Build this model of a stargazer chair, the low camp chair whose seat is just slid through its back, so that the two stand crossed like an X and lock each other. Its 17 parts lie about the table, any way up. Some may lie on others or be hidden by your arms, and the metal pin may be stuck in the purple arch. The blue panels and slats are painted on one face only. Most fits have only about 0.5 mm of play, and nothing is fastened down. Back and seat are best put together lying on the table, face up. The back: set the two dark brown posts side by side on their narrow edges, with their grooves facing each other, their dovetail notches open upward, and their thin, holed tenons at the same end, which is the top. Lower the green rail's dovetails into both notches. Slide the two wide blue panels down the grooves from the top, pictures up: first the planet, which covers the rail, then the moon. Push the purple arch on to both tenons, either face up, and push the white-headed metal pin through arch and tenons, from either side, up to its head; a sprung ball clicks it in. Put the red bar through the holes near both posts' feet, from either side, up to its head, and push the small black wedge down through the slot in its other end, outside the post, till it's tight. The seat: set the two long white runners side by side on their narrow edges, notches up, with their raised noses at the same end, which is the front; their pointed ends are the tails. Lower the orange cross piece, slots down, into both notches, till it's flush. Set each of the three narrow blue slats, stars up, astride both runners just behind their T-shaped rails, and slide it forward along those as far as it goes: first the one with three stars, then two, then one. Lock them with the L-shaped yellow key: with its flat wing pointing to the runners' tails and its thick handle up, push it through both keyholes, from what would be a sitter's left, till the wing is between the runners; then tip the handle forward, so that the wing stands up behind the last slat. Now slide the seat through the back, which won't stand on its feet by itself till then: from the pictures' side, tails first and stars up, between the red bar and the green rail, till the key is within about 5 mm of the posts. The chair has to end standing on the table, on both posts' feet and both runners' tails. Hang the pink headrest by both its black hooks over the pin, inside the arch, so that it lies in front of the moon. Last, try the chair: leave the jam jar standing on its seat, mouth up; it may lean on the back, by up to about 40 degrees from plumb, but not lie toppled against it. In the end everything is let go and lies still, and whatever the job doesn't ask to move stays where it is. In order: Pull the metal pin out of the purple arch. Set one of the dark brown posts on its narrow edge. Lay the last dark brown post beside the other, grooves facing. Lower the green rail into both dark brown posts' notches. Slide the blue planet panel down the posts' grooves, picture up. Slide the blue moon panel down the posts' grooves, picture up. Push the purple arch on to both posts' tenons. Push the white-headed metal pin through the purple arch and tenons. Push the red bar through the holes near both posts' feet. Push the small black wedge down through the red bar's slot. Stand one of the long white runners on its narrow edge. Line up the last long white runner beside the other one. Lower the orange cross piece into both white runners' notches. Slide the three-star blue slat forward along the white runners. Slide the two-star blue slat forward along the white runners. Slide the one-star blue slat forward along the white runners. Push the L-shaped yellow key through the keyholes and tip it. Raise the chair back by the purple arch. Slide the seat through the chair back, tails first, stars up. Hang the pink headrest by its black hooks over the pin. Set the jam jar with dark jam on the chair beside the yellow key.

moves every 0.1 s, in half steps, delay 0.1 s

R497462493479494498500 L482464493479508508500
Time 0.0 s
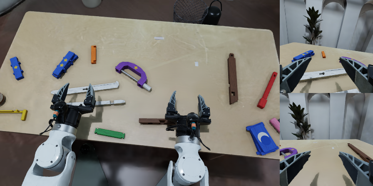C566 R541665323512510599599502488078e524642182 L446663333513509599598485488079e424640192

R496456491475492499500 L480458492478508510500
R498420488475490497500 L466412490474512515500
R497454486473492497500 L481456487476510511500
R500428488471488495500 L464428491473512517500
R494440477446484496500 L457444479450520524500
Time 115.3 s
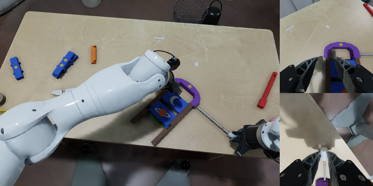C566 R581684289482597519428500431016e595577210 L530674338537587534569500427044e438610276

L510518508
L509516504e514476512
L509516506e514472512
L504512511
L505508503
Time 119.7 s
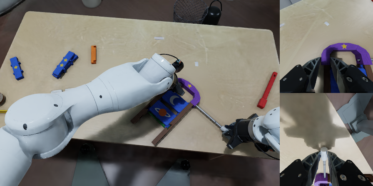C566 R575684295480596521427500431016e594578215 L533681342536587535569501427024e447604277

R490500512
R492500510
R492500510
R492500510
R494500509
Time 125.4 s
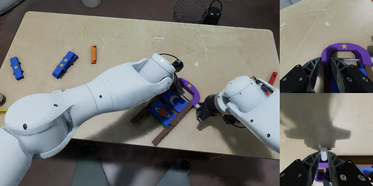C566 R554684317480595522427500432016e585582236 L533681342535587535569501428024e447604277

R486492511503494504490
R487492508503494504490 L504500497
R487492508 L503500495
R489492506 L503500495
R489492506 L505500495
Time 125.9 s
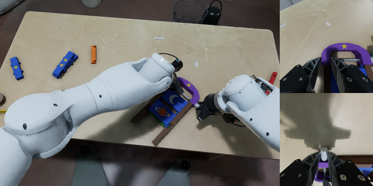C566 R554684317479595522428500430016e585582236 L532681343535587535569501428024e447604278

R489492506 L505500495
R489494506 L505500495
R489494506 L505502495
R489494506 L505502495
R491494506 L505500493
R491494504 L505500493
R493494503 L505500495
R493494503 L505502495
R493494503502500502514 L505500495498502498514
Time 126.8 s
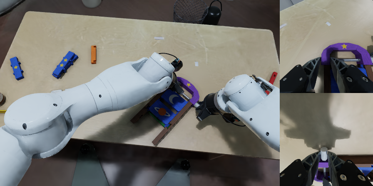C566 R554684317478595522429500430016e585582236 L532681343535587535569501428024e447604278

R493494503502500502512 L505500495498502500512
R496496503500500500509 L504500497500500500509
R507506495 L496500503
R507506495
R505506495 L496500503
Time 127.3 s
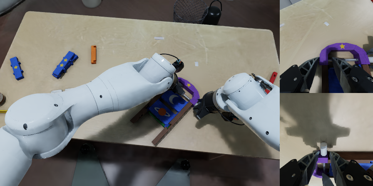C566 R552682318477595523429500430027e585582236 L533681342536587534569501427034e447604277

R506504497
R504502497
hold
hold
hold
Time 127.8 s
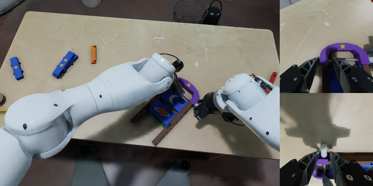C566 R553683318478595523429500430027e585581235 L533681342536587535569501428034e445604278

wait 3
R507472493 L490474490
R514444485 L478448480
R551452499500526500512 L487434466
R583474507500550500512 L495434454
R597490508498560498506 L502434445e459486512
R597494508498560498500 L500434447e464476515
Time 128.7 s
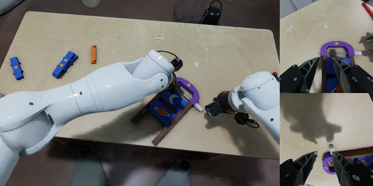C566 R568675317486596526411500455039e589579229 L529667332535587534570499428034e435604280

R595494509498558498500 L498458476
R601496505498560498500 L503484493
R599496508498560498500 Le496472511
R599496506498560498500 Le497466515
R597494508498560498500 L497496505
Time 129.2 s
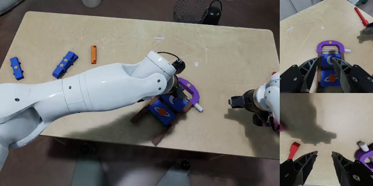C566 R594674318503596526400501509039e589582228 L529661329536587534569500428034e432600282

R597496508498560498500e487496531
R600496510498560498500e481496540
R605492509497560496500 Le500466512
R562494507500536498500 Le500468512
R519496505500510500500 L497498507
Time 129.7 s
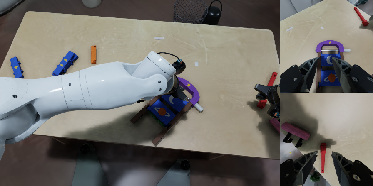C566 R617673319516597519417503555039e586583234 L529661329536587535569501427034e431596283

hold
R497498505
R497498505
R497498505
hold
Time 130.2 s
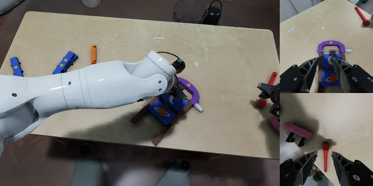C566 R617673319515597518417503555039e585583235 L529661329535587535569501428034e432595284

hold
hold
hold
R503520506
R506536509502500500500
R507540503
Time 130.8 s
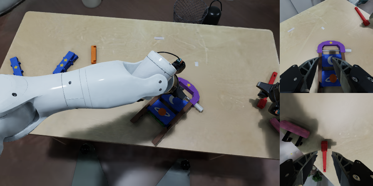C566 R617676322515597520417501555039e583585237 L529661329536587535569501428034e432595284

R507526497
R506520499
R506520499
R504520499
R506514497
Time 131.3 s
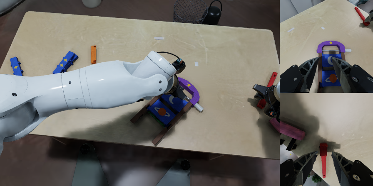C566 R618682322515597520417501555039e580588241 L529661329536587535569501428034e432595284

R504514497
R504516499
R504516499e488500514
R506514499e488500514
R509506496500500498460
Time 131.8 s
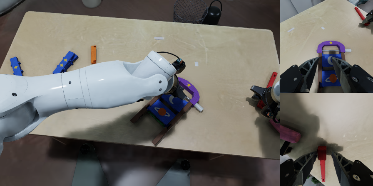C566 R618685323515597520417501556039e578589243 L529661329536587535569501428034e432595284

R504502497500500500461
R503502495500500500476
R501502496498500498479
R501502496498500498479
R501502496498500500479
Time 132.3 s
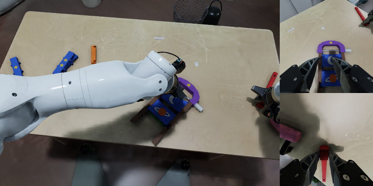C566 R618685323515597520417501556021e578589243 L529661329536587535569501428034e432595284

R501502496
hold
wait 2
R502484498 L463512476486500515500
R502468498 L426526453473498528500
R501454504 L415526451469496530500
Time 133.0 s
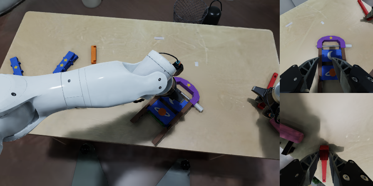C566 R619683321515597519417502556021e580587240 L522665323526593525569500428034e431593285

R496450509 L415526449469496532500e494460511
R458466473504478501490 L413528451470496534500e500450512
R423484435504456501490 L405526461474498535500
R404494410501446504490 L445514480485500519500
R395492416501446506490 L484504499
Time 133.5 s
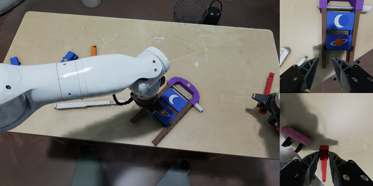C566 R608677309510597523406502533021e590580224 L502671310500600500571500430034e431586286

R399492419503448504490 L497500505e505476503
R403492416503448504490 Le507472505
R403492416501448504490 L495498507
R405492416500450502490
R405492414500450502490
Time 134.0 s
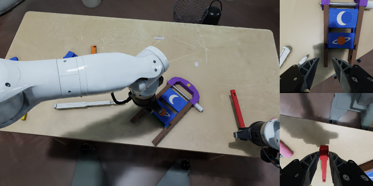C566 R584676287498597525401502485021e595576202 L502671311500600500571500430034e431583287

R404494412501448504490 Le509472502
R407504416501450504490 Le509466504
R409516415501452504490 L497496505
R408526411501450504490
R410530411498450502490
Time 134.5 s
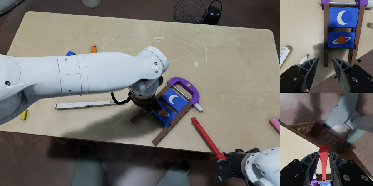C566 R561678265486596523419502441021e595575188 L501671311500600500571500430034e432580287

R427528445498468502490 Le511472502
R443522480498482502490 Le513470502
R471512497500492502490 L497498505
R490502500
hold
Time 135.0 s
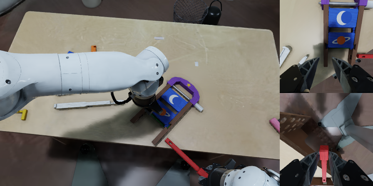C566 R549683258481596519430500429021e595575189 L502671311500600500571500430034e433577287

hold
hold
hold
hold
hold
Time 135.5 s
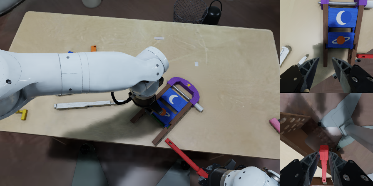C566 R549683257481596519430500429021e595575188 L502671310500600500571500430035e433577287

hold
L498520502
L499536504
L498540500
L498526498e514498499
L498522498e516490499
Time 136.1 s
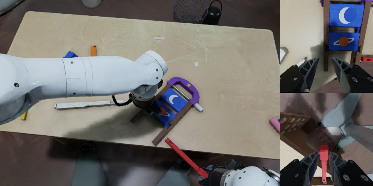C566 R549683258481596519430500429021e595575188 L502677310501600499571499430035e435580287

L495518505
L497516505
L498512500
L500512498
L500514500e516488499
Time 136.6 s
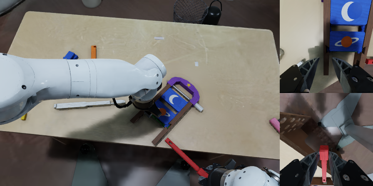C566 R549683258481596519430500429021e595575188 L502680311500600500571500430035e437579287

L500518498e520486498
L495512505
L496506503500502502465
L498502502500502502465
L498502500500500500480
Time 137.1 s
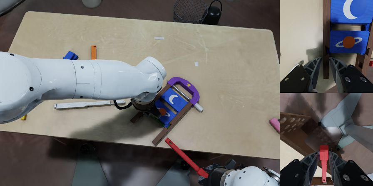C566 R549683258481596519430500429021e595575188 L502683311500600500571500429016e439578286

L498502498500500500485
L498502498500500500485
L498502498500500500485
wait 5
R496500501
R493500503
R489500504498500500490
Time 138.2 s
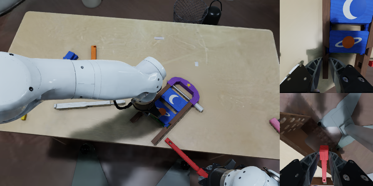C566 R549683258481596519430500429021e595575189 L502683311500600500571500429016e439578286

R489500504
R491498506
R491498506500502500490
R493500503
hold
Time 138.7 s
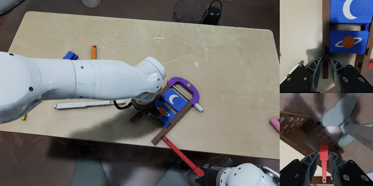C566 R546682259481596519429499430021e595576191 L502683311500600500571500429016e439578286

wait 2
R498500500
hold
R498500502
R496500503
R497500505
R497500505
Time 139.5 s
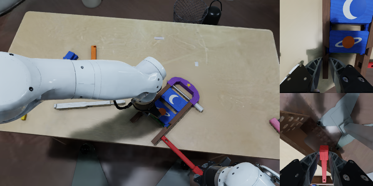C566 R545682259481596518429499430021e595576192 L502683311500600500571500429016e439578286

R499500504
R499500504
R499498506
R497498507
R496498509
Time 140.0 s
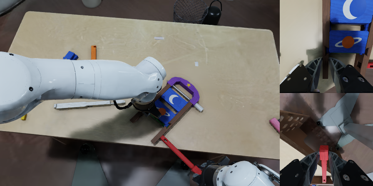C566 R545683260481597518429499430021e596576194 L502683311500600500571500429016e439578286

R496498509
R492498512
R489498516
R487496517
R485494517 L503502495
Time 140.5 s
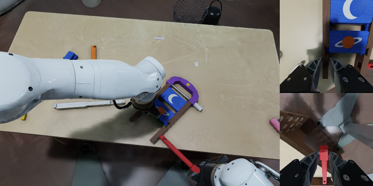C566 R544683261482597517428499430021e596577196 L501683312499600501571501430016e439578286

R500500500500500500490 L505502493
R500500500 L506502491
L508502490
L508502490
L506502491
L506502491
R503500495 L506502491
R509500492 L506502491
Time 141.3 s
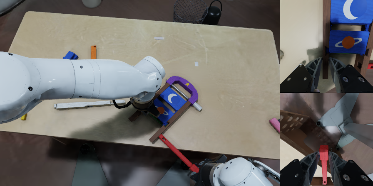C566 R544683261482597517429499430021e596577196 L501683313499600501571501430016e439578286

R510500488 L506502491
R510500488 L506502491
R510502486 L506502491
R512502486 L506502491
R506502489 L506502491
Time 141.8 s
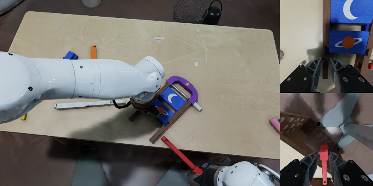C566 R546683259482597518429499430021e595576193 L501683313499600501571501430016e439578286

R501502494 L506502491
L506502491
L506502491
L506502491
L506502491
L506502491
L506502491
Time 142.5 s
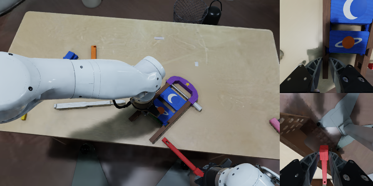C566 R546683258482597517429499430021e595576192 L501683313499600501571501430016e439578286

L506502491
R500498500 L506502491
R498498502498502498490 L506502491
R496496503 L506502491
R493494507 L506502491
R495494507500502498490 L506502491
R495496507 L506502491
R495494507 L506502491
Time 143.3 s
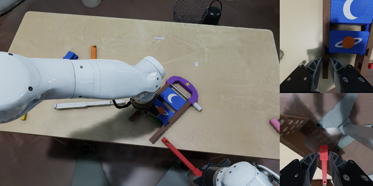C566 R545683258483597516427498432021e596576193 L501683313499600501571501430016e439578286

R497494507500500498490 L506502491
R497494507 L506502491
R495494507500502498490 L506502491
R495496507 L506502491
R496498509 L506502491
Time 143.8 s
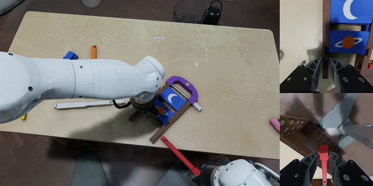C566 R544682259484598515426498433021e596576195 L501683313499600501571501430016e439578286

R497498507 L506502491
R499498506 L506502491
R498498509 L506502491
R498498509 L506502491
R500498508 L506502491
